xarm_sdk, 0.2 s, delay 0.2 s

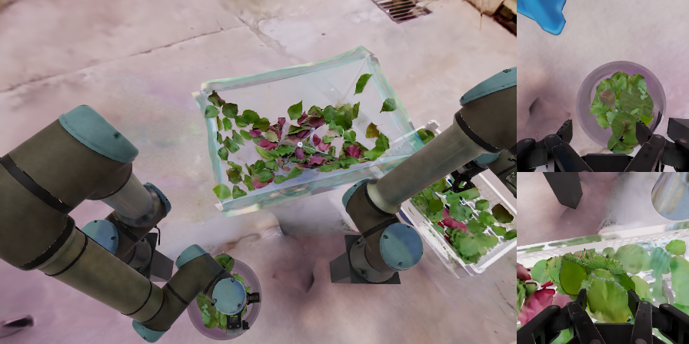R 301 -754 365, -10 24 -97, 93 36 0, 60. L -131 41 372, 0 0 -100, -8 100 0, 85. Camera -164 -12 1363, 45 -1 -89, 1 -100 2
right.set_servo_cartesian([301.4, -754.3, 364.8, -179.8, -15.2, 110.8])
right.set_gripper_position(585)
left.set_servo_cartesian([-131.0, 41.3, 372.4, -179.8, -0.2, -175.2])
left.set_gripper_position(827)

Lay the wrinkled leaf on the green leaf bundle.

right.set_servo_cartesian([257.4, -739.7, 332.3, -180.6, -22.1, 105.3])
right.set_gripper_position(586)
left.set_servo_cartesian([-130.8, 41.4, 372.4, -179.8, -0.2, -175.2])
